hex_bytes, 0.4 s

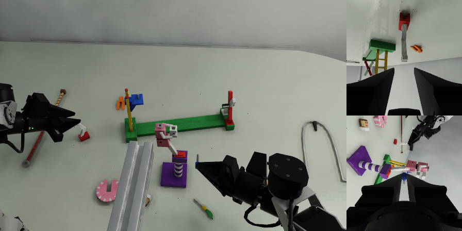R 63 532 321, -79 24 57, -28 -96 1, 9. L -291 603 531, 67 50 55, -64 0 77, 34. Camera 708, 0 75 67, 100 0 0

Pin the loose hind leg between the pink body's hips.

800800800800800800FFF93180B8AE9318058A69DC
